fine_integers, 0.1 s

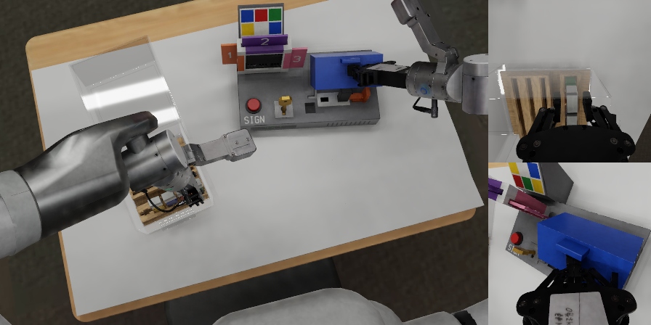R 458 -272 122, 55 47 -69, 20 -88 -43, 1. L 342 62 82, 5 -17 -98, -99 -16 -2, 27. Camera 116 32 1058, 24 -7 -97, -27 -96 0
45787,-27167,12211,-25045,-769,-8453,55,34155,6178,8152,23108,-19727,2236,2749

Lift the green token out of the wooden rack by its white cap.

48988,-28018,12474,-25464,83,-6052,138,34049,6197,7921,23080,-19756,2211,2746
